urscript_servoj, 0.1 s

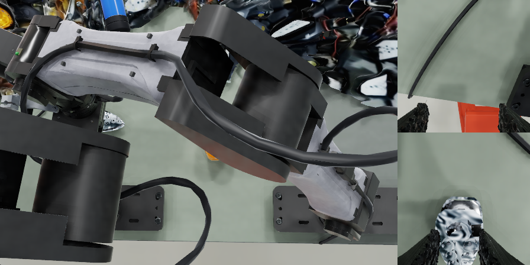R joints 69 121 89 -54 -3 -16, 144 205 35, -1 9 -100, 100 -9 -2, 32. L joints 84 68 47 -69 0 73, 18 355 98, 0 0 -100, 16 -99 0, 55. Camera -36 2 704, 22 4 -97, 1 -100 -4
servoj([1.2055, 2.1161, 1.5608, -0.9338, -0.0447, -0.2840]) # right
rq_move(167) # right
servoj([1.4607, 1.1855, 0.8186, -1.1995, -0.0028, 1.2812]) # left
rq_move(105) # left

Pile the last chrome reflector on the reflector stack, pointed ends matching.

servoj([1.2059, 2.1240, 1.5484, -0.9125, -0.0380, -0.2831]) # right
rq_move(174) # right
rq_move(103) # left
